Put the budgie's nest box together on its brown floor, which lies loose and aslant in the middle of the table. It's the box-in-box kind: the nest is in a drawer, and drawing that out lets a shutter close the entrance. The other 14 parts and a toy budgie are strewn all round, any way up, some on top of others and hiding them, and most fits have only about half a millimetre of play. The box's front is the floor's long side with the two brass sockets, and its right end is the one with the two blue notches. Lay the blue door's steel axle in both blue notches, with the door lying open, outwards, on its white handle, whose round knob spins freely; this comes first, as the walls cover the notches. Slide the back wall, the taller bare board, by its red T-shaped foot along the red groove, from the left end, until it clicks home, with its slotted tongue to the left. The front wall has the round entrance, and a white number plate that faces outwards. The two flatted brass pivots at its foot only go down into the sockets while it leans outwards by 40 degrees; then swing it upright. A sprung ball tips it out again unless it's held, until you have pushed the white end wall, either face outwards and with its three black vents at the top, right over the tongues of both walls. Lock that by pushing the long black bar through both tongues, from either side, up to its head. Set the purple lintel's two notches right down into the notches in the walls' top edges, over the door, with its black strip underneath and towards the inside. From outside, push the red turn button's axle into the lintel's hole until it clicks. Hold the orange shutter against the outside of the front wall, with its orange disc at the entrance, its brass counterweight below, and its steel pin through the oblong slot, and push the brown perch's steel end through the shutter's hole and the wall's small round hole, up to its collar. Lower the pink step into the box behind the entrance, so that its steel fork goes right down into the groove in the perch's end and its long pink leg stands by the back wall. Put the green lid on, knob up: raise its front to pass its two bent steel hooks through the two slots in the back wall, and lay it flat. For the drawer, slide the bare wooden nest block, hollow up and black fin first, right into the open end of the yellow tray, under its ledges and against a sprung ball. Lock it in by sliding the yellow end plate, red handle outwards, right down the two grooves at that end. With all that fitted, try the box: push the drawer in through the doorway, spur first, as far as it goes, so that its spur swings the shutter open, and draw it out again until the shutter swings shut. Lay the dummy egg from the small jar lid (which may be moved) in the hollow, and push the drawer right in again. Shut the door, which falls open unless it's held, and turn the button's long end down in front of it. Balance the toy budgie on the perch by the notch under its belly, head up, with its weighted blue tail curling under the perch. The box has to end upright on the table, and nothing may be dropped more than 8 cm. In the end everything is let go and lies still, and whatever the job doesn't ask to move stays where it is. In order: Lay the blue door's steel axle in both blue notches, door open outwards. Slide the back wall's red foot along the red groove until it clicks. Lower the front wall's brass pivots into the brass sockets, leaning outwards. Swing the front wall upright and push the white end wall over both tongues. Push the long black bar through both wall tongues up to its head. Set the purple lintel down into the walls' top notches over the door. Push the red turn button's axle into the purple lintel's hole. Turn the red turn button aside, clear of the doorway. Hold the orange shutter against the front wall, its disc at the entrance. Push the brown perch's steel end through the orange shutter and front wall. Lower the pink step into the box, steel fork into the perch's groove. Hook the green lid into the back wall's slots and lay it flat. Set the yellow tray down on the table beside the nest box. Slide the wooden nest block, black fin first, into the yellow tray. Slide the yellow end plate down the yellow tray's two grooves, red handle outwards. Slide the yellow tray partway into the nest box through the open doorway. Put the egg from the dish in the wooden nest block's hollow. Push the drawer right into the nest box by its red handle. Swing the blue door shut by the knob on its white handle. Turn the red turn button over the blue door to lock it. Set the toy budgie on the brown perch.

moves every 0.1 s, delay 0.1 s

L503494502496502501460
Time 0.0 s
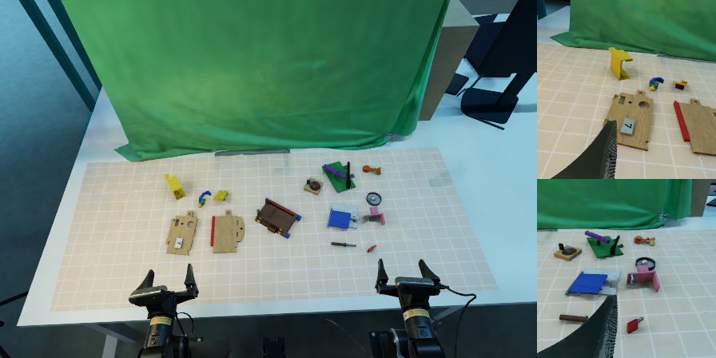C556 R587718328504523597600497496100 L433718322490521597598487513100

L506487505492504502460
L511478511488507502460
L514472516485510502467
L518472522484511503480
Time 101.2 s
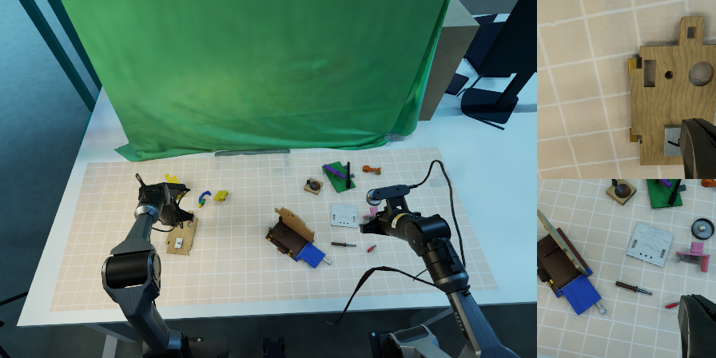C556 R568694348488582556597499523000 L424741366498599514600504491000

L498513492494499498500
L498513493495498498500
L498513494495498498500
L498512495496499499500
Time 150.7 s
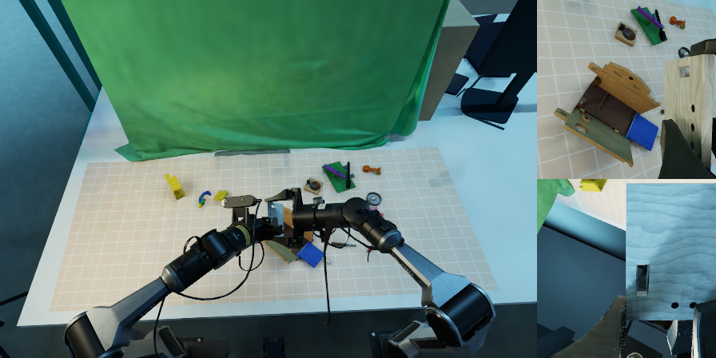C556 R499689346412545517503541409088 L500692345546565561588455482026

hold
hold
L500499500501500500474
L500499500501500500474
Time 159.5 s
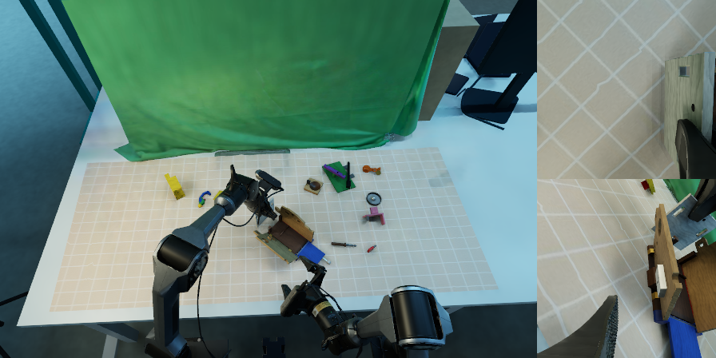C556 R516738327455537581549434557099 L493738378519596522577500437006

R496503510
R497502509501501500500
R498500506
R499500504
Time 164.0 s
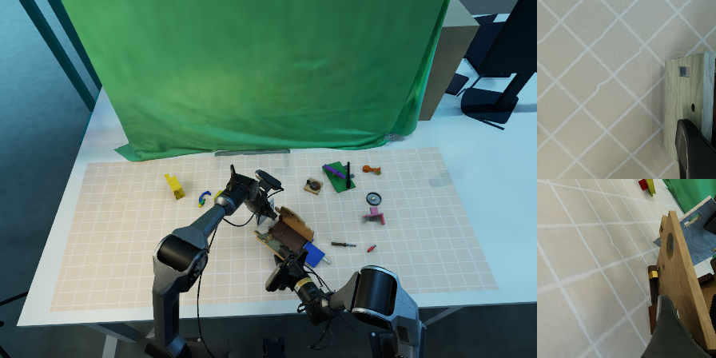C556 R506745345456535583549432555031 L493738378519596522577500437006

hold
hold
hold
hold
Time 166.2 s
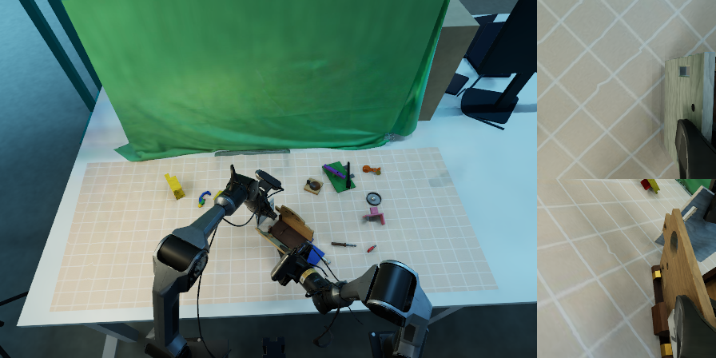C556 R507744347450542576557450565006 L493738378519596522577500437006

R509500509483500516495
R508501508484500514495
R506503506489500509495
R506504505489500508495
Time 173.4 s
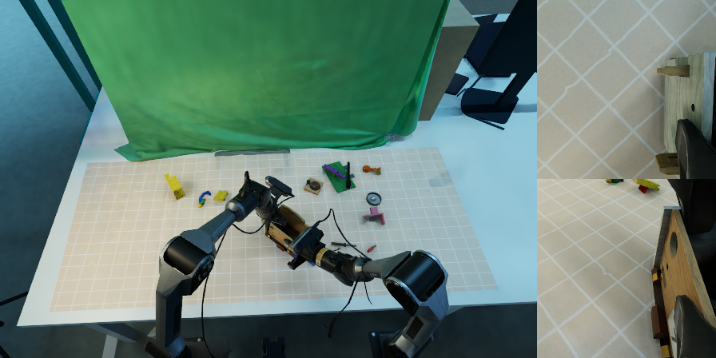C556 R512741353434548558566499575006 L500740373517596522578501437006

R501502500 L502502499
R501502499 L502501499
L502501499
R501502499 L501501499
R501502500 L501501499
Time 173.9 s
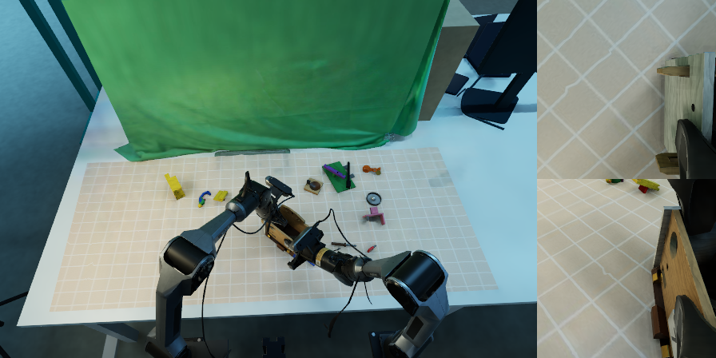C556 R512741353434548558566499575006 L500740373516596522578501438006

R501502499
R500502499
R501502500
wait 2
R500502499500500500514 L501501499499501500519
R500502499500500500511 L501501499499501500519
R500500500500500500507 L500501500500500500513
L495501503
L495501504
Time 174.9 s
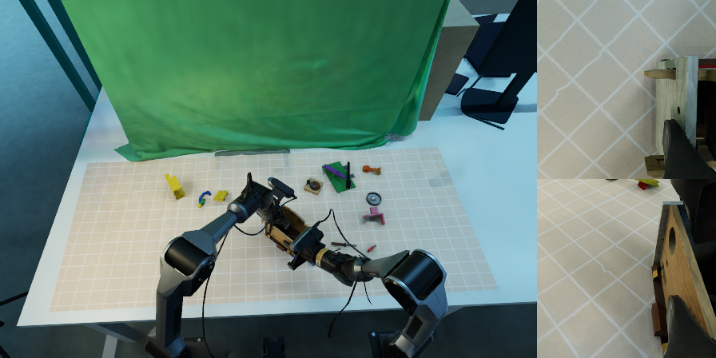C556 R512742353435549558566500575017 L502740372517596522577501437023

L495500504
L496500504
L497500503
L498500502
L499500502
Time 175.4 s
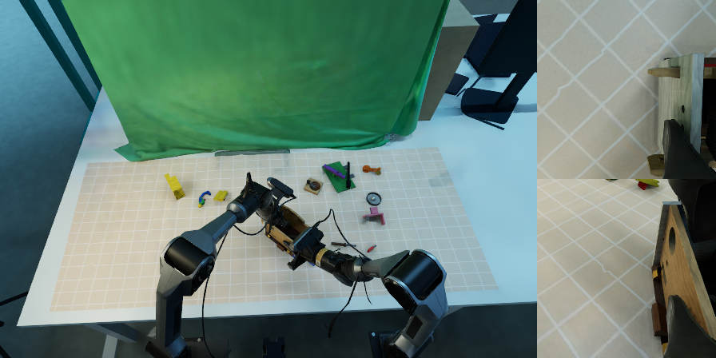C556 R512742353435549558567500575017 L501740372517596522578501437023

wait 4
R500490500 L499491498
R501482501 L498482496
R501474502 L496473494
R499467504502501503500 L494466494501499500500
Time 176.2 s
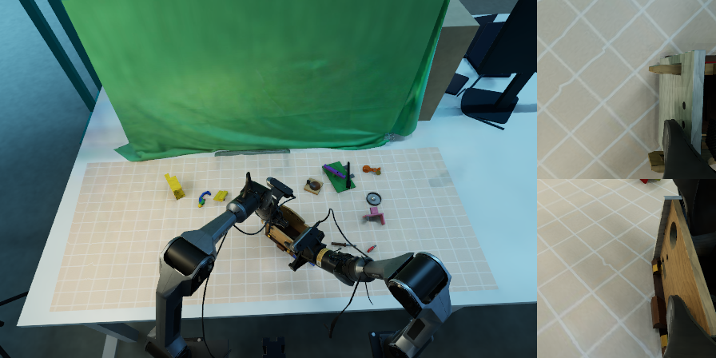C556 R513742352436553556565498576017 L500739372516596521578501437023

R495461507504501505500 L488463495502496500500
R492459510505501507500 L482463496502495499500
R492461512505502507500 L475463496503493498500
R493464513505503507500 L470463496504492498500
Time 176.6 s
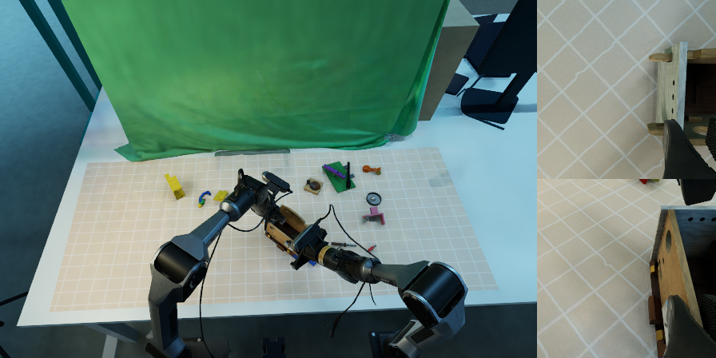C556 R514738351438555556565498576017 L498730371516596523579502439023

R494466513505503506500 L471469494503492498500
R497465516504504506500 L468473492503492498500
R499462520504505506500 L466474490502491498500
R499460522504506507500 L464474490503491498500
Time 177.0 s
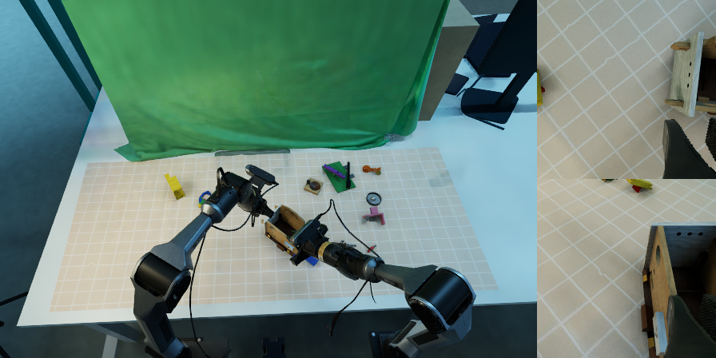C556 R515733353440555558567497574017 L488718370517594530585502447023

R504461528503509506500 L464474488503490498500
R507462533502511505500 L463476486503490498500
R510464535502512505500 L463478485503490498500
R513467537501513505500 L462480483504489498500
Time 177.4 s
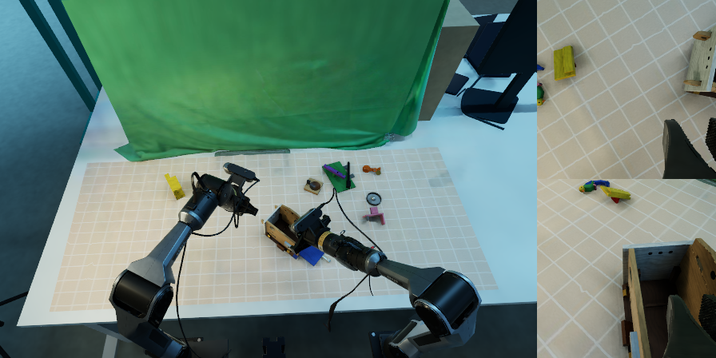C556 R517727360446557562574497568017 L476709366515592536590502456023

R515470539501513505500 L462481481504489498500
R516473540500514505500 L462482481504489498500
R519479542500514504500 L463483480505489497500
R522482543499515504500 L464485478505489497500
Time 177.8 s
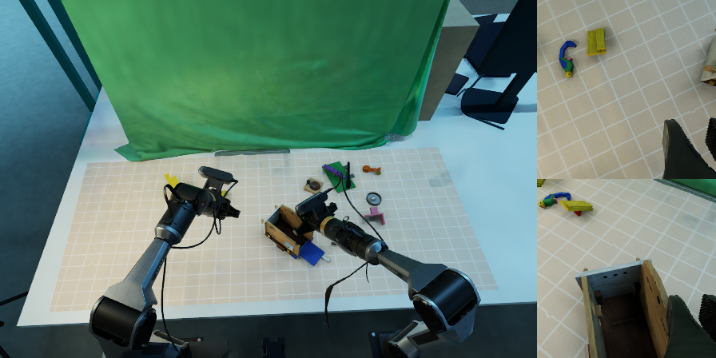C556 R523723371456560567582498556017 L464703360512590543595502468023

R523484543499515504500 L466487478505489497500
R525486542499516504500 L470489479505489497500
R526487541499516505500 L473491480505490497500
R528488541500516505500 L475492480505490497500
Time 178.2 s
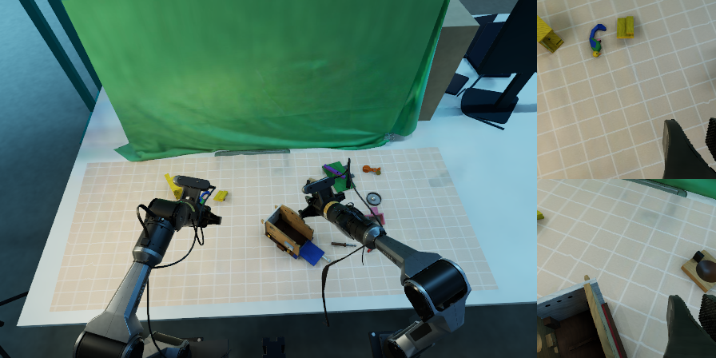C556 R531724383469565569591499542017 L453699353509587549598502480023

R529490540500515504500 L480494482504492498500
R530491539500515504500 L484496484504493498500
R531492538500516504500 L486497486504494498500
R520489528502511505500 L491498491503496498500
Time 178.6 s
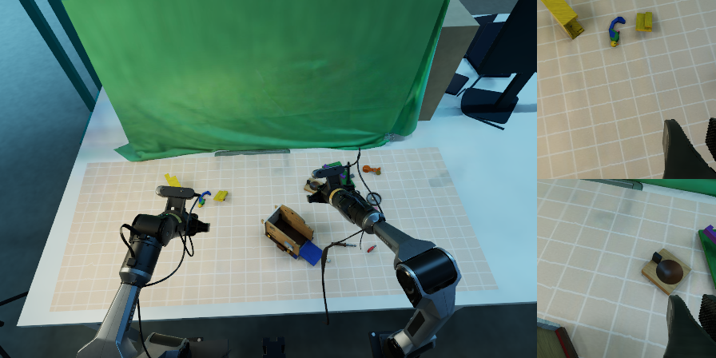C556 R541727393481569570596499527017 L446697347505585553599501489023

R521490527503511505500 L496498495
R524492529503511504500 L500499498
R530494534502514504500
R522491527503511504500
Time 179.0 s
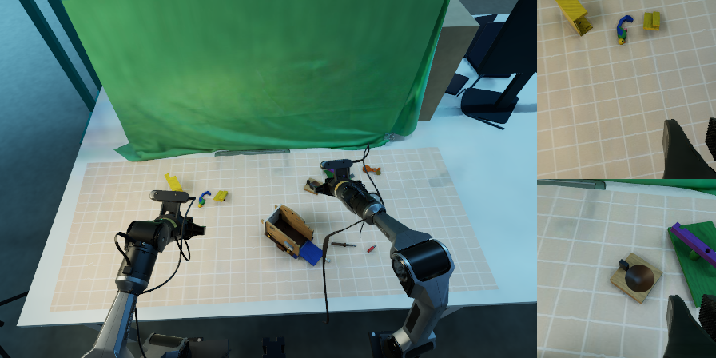C556 R550730400490572568599500514017 L444697345504584554600501491023

R522493527503510504500
R524496529503511503500
R530499533503512503500
R521495526504509503500
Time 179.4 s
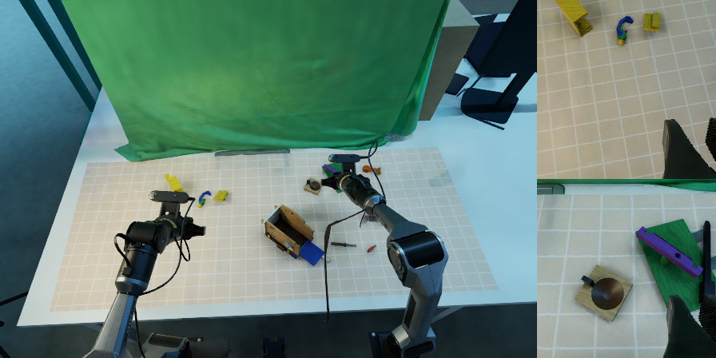C556 R558734407499575566600500502017 L444697345504583555600501491023

R520497526504508503500
R519500528504508504500
R521502529504509504500
R515497523505507503500
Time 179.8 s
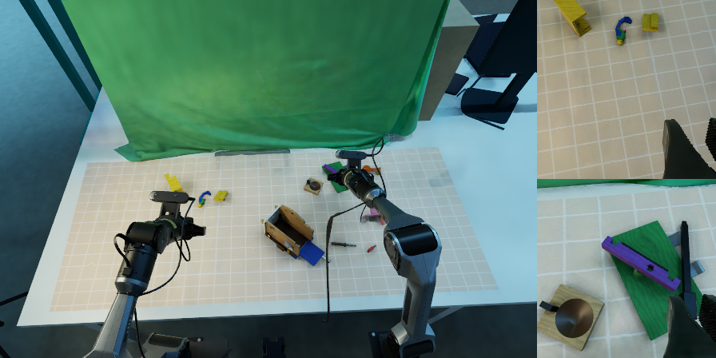C556 R565739413505577564600499493017 L444697345505583555600500491023

R510495522506505503500
R507494522507503503500
R507495523507503503500
R506494522507503504500
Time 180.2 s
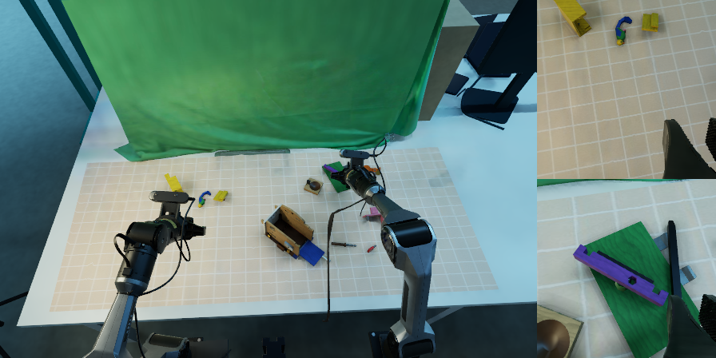C556 R569744416509578562599498488017 L444697345505583555600500491023

R503490520507502504500
R501488519508501504500
R500487519508501504500
R500488519508501504500
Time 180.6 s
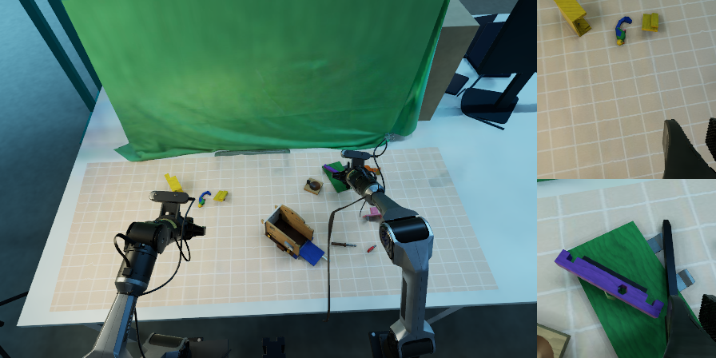C556 R571748418510579561599498486017 L444697345505583555600500491023

R499488519508500504500
R500488520508500503500
R499485519508500503500
R498483517508500504500
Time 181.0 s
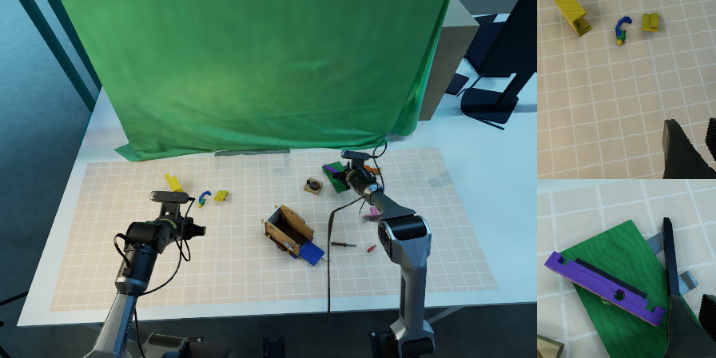C556 R571750419511579560599498485017 L444697345505583555600500491023

R498481515508500504500
R498481515508500503500
R498481515508500503500
R498481515508500503500
